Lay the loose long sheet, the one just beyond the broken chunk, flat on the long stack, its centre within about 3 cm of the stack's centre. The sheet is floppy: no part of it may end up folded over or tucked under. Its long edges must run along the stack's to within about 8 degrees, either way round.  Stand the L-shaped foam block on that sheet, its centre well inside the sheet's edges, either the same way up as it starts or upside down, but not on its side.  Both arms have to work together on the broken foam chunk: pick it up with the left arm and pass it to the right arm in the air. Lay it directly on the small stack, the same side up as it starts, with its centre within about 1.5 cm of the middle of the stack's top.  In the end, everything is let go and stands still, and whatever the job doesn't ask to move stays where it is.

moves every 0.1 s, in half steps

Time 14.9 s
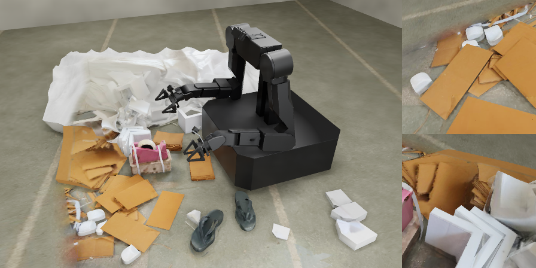C534 R443747684412534466457471585100e548745745 L484751576413537469481532593099e603744595

R499498507501500496500 L500506497501500496460
R501500514502502491500 L501512493501502493460
R501492524503504484500 L495522491502504486460
R500482531505506478500 L492532485502506478470
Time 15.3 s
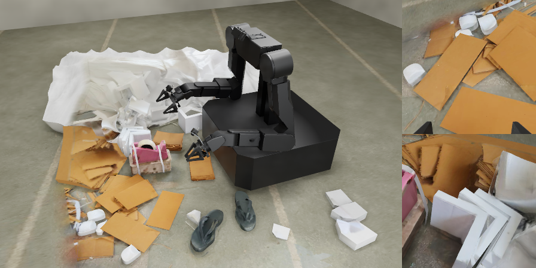C534 R444749687416545469455476586100e547744745 L484755576415545472485531594043e602744594

R499470533506508477500 L482538487503508474486
R500464528505508473500 L478544495502508470500
R505466522505508473500 L474548507503508469500
R503466521506508471500 L475550511506510468500
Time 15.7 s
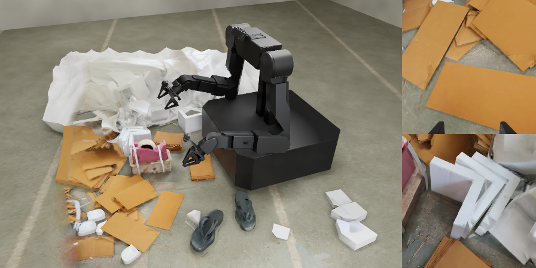C534 R447747692429567477455483588100e541744744 L480764578426563478497529596034e594743589

R507468516504508470500 L474550512506510468500
R504466517505510473500 L474550512503508469500
R506470515506510471500 L472550518504508470500
R508474512506508468500 L472552524506508468500
